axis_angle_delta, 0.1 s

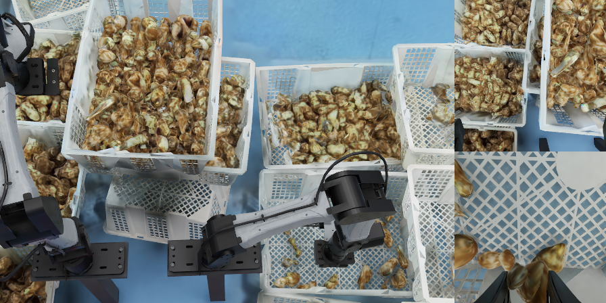R 54 -455 104, -2 6 -100, -3 -100 -6, 28. L 276 197 702, 49 1 -87, 1 -100 -1, 98. Camera -352 -164 1627, 44 -2 -90, -4 -100 0

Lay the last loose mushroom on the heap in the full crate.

right position: 0.3 -1.7 1.2; rotation: -0.97 -0.23 -0.04 2.6; gripper: 2.5
left position: 0.0 0.0 0.0
